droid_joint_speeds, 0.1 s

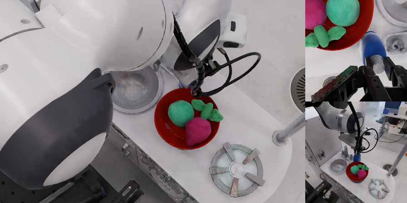R joints -3 76 5 -74 -11 152 14, 678 22 136, 1 0 -100, 11 99 0, 25. Camera 322 -206 1036, 23 24 -94, 72 -69 0

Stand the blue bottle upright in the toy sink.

[-0.01, -0.26, 0.01, -0.25, 0.01, -0.02, 0.01, 1.00]
